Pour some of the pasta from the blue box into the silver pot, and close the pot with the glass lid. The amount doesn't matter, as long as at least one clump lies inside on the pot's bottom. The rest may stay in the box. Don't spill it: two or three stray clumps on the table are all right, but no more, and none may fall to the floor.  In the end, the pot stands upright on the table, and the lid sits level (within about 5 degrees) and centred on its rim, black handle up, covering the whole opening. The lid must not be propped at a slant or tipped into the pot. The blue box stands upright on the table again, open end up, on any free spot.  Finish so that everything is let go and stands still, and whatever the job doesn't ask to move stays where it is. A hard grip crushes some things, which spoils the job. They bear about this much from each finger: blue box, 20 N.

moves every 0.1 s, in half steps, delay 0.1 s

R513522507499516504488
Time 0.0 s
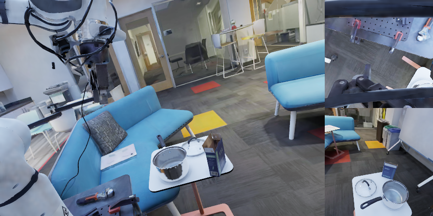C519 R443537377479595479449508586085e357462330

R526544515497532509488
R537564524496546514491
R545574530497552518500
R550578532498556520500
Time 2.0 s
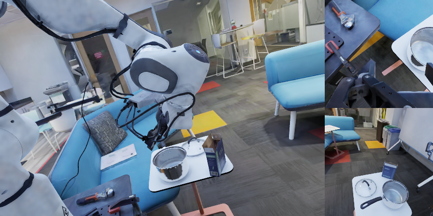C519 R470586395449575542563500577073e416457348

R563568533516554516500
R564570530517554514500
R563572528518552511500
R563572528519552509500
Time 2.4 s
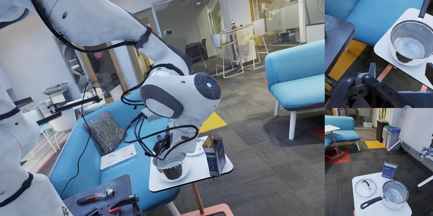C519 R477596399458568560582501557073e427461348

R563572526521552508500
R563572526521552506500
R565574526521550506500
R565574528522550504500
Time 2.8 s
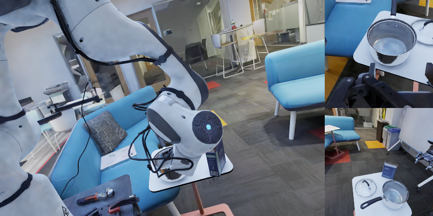C519 R484607403474559577595500532073e437467348

R565576528521550502500
R565578528521552500500
R563578526521552500500
R563578526520550498500
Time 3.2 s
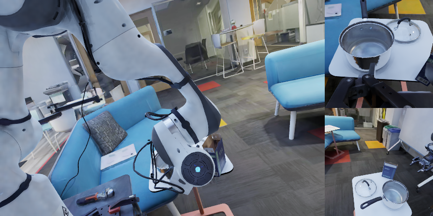C519 R491617407495549587600500506073e448475347

R563578526520550498500
R565578526522550495500
R565574528523552495500
R562570524523550493500
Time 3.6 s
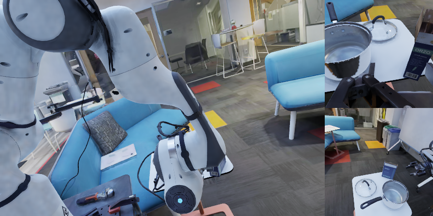C519 R498628411518541589598500480073e457486346

R557562522521544493500
R552552517518538492500
R542534512513526494500
R538526509510522493500
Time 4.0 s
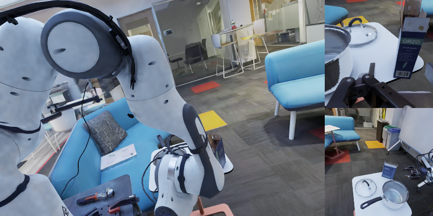C519 R503637414538533587592501460073e465497344

R536520508508520493500
R534516508508520493500
R530516507508518493500
R527516506509516495500
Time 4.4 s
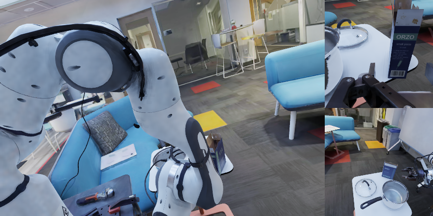C519 R507641415546529584588500452073e467503344

R526518504507516496500
R526518504507516496500
R525514505506514494500
R520508504505510494500
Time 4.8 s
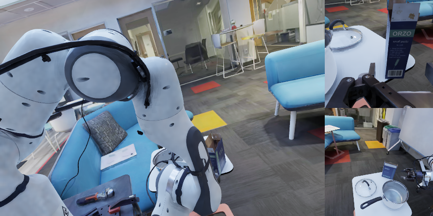C519 R508643416551527582585501447073e469507343

R517504501503508497500
R516500499503506497500
R516496499503506497500
R515496500503506497500
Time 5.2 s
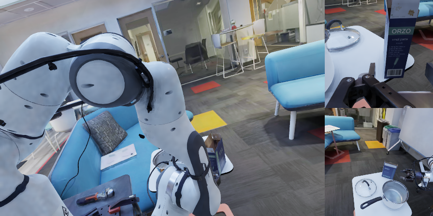C519 R509644416553526581584501445073e470509343

R511498501
R504502501
hold
hold
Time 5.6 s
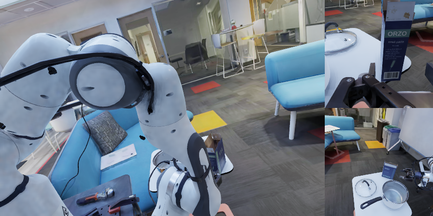C519 R511644416555524580582501443073e470510342

hold
hold
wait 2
R512504524508500493500
R521510548517500486500
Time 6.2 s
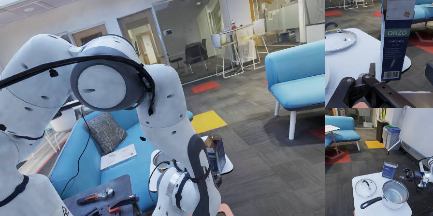C519 R511644416555523580582500443073e470512342

R531518564517498488500
R531528566513498494500
R529528560506496498500
R527520552
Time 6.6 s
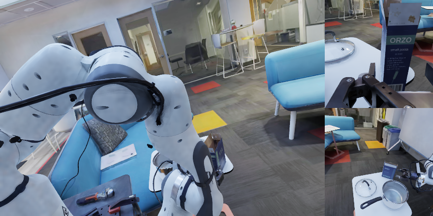C519 R515645424557515581582501442073e472518343

R524516543501498502500
R520514536
R515516529500496506500
R512516524499496509500
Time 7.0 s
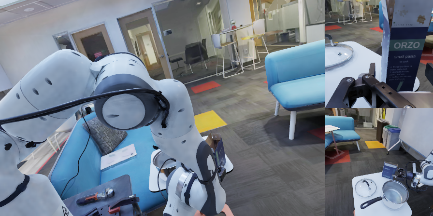C519 R519645430558512581582500442073e473522346

R511518522499496509484
R509518522499496509484
R510516524499496509487
R507516523499496509500
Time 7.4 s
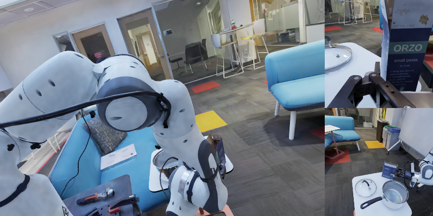C519 R521646432557511581582501442058e473523347

R503516518499496509500
R500516513497496509500
R499516509496496508500
R498514507496498508500
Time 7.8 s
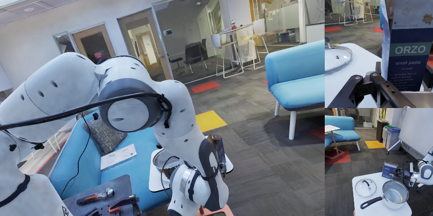C519 R522646433557511581582501442057e473524348

R498512507498498507500
R498510507498498507500
R498506507
R499504503
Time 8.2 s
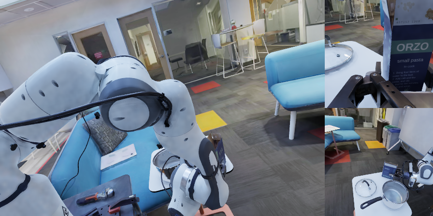C519 R522648434556514582582503443057e473524349

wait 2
R501498496
R501498496
R501498496
hold
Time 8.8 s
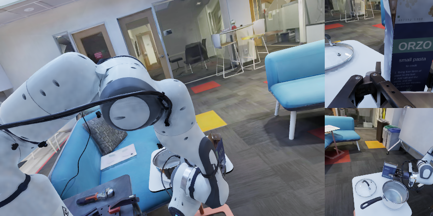C519 R522648435556514582582504443057e473524349

hold
R500496500
R500496500
R500496500499498498486
R500496500499498498486
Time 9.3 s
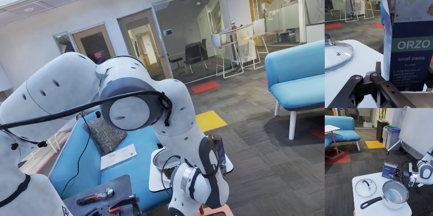C519 R522648434556515582582504443056e473524349

R498496501499498498490
R498496501
R498496501
R498496501
R499496503
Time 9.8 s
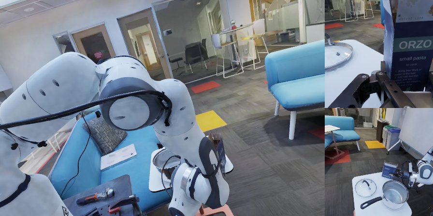C519 R522648434556515582582503443044e473524349

R497496503
R497496503
R496498501
R496498501
hold
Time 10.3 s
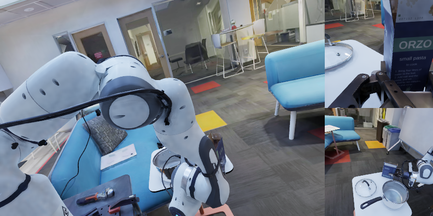C519 R522648434556515582582503443044e473523350

hold
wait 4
R497486499
R497474499
R489444504
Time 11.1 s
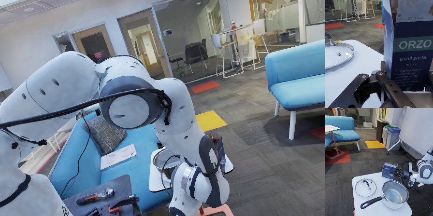C519 R522648435555514582583503444044e472522350

R480416509
R482426508
R488448502
R496474495501506502500
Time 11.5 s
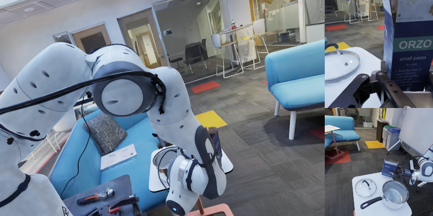C519 R519639437553513584584502446044e471516350

R501492491499508504500
R504500492501508504500
R506500494501508504500
R507500496501508502500
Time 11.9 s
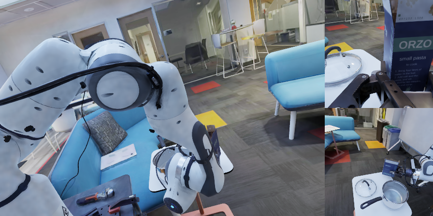C519 R518637436553514583584503446044e470513349

R506500498
hold
hold
hold
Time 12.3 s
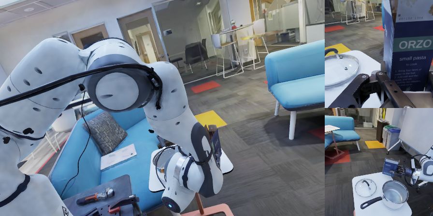C519 R519636435556514582582504443044e471513348

hold
hold
hold
R487490506494492487500
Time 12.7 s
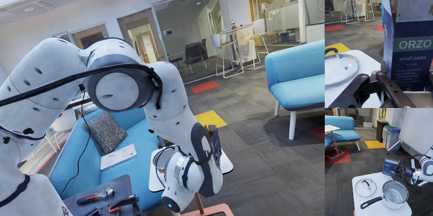C519 R519637436556514582582503443044e471513348

R476480512488486474500
R463468516485480465500
R452456521485476459500
R446446523486472454500
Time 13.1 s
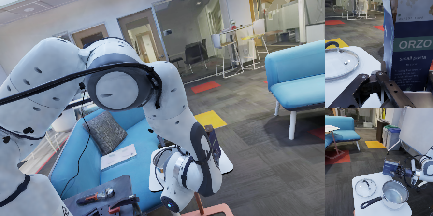C519 R517636437554514583584490447044e470512349

R445444519485470452500
R445442517486470450500
R446442515486472450500
R444442516489472451500
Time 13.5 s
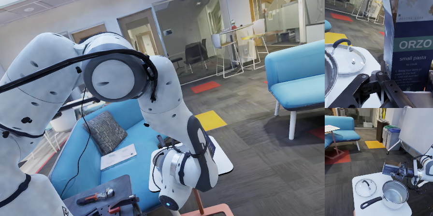C519 R511631440547510587584466458044e469508351

R444442516489472451500
R442442516491472451500
R444442516491472451500
R442442516493474450500
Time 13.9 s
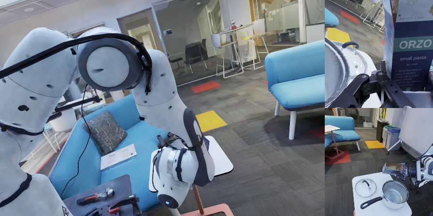C519 R504625442540507591577443471044e467504354

R442442514494474447500
R443442514495474449500
R445444513495474451500
R458454507492480440500
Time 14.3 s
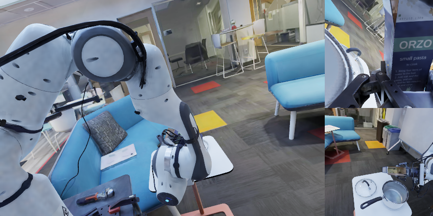C519 R498619445532503595562424482044e465500356

R471464503486486429500
R479474498483488419500
R483480499481490414500
R487480498481492412500
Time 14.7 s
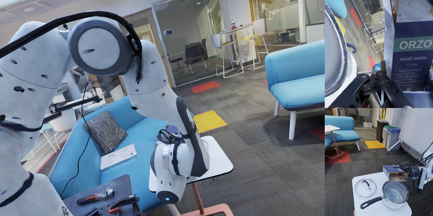C519 R495617446528502596532406493044e463498359

R489480499481492412500
R491480499481494412500
R494480500481494412500
R494480500482496409500
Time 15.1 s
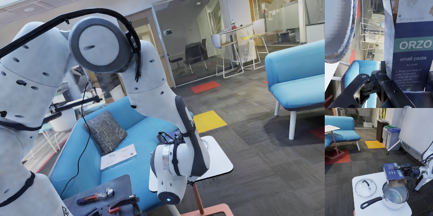C519 R494617446526502596488401506044e462498362

R496480501482496409500
R496480499488498437500
R496480499495498464500
R496480499498498482500
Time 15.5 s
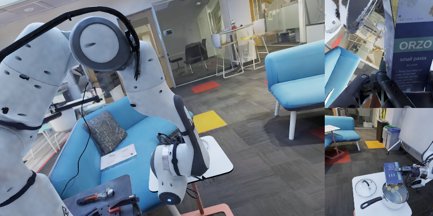C519 R494617446526502597451414515044e461498365

R496480499501498489500
R497480499502498493500
R496482499
R496486499
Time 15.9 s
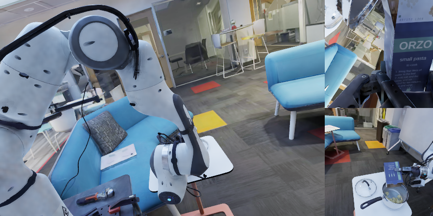C519 R494616446526501597447417515044e460497366

R496492499
R498496501
hold
hold
